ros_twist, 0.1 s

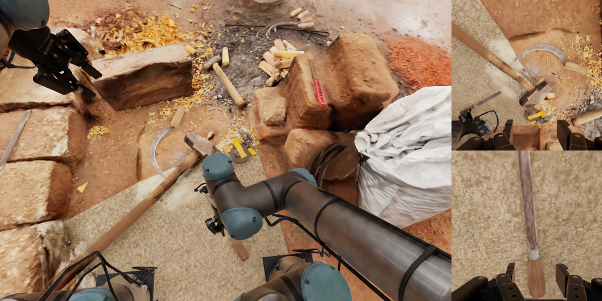R 175 -74 96, -35 -15 -92, 35 -94 2, 54. L 478 250 449, -4 -46 -89, 100 -8 0, 56. Camera 87 4 844, 45 -11 -89, -10 -99 7

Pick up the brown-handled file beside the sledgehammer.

right_twist: {linear: {x: -0.018, y: -0.011, z: -0.009}, angular: {x: 0.00, y: 0.02, z: 0.07}}
right_gripper: {position: 0.054}
left_twist: {linear: {x: 0.000, y: 0.000, z: 0.000}, angular: {x: 0.00, y: 0.00, z: 0.00}}
left_gripper: {position: 0.057}
